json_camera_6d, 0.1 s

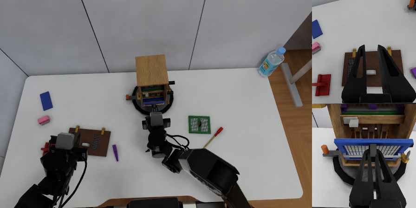R -6 14 843, -10 -86 51, 100 -9 3, 8. L -275 111 721, -2 -63 78, 98 13 13, 19. Camera 879, -1 -42 -91
{"right": {"position": [-0.006, 0.014, 0.843], "rotation": [-0.018, -0.506, -0.862, 0.995, -0.094, 0.035], "gripper": 0.008}, "left": {"position": [-0.275, 0.111, 0.721], "rotation": [0.181, -0.768, -0.614, 0.983, 0.128, 0.131], "gripper": 0.019}}

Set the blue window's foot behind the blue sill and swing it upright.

{"right": {"position": [-0.007, 0.008, 0.845], "rotation": [-0.017, -0.506, -0.862, 0.995, -0.093, 0.035], "gripper": 0.000}, "left": {"position": [-0.275, 0.111, 0.721], "rotation": [0.181, -0.768, -0.614, 0.983, 0.128, 0.130], "gripper": 0.018}}
